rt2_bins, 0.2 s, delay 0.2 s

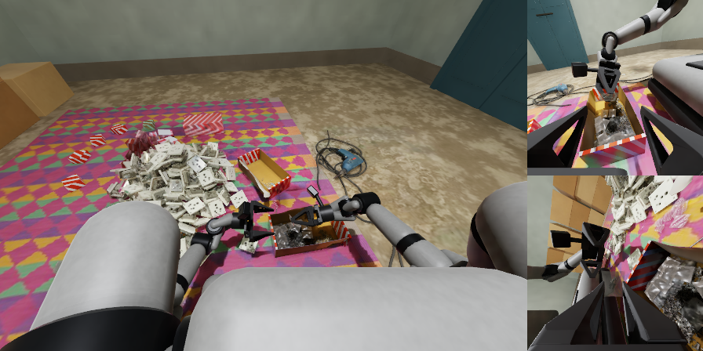R 417 -49 168, -8 96 -26, 42 -20 -88, 27. L 400 37 191, 0 -100 -5, -99 1 -15, 82. Base. Camera 65 59 765, 70 1 -72, 0 -100 -1

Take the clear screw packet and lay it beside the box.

0 126 132 136 146 143 113 209 128 126 127 124 128 128 24 128 128 128
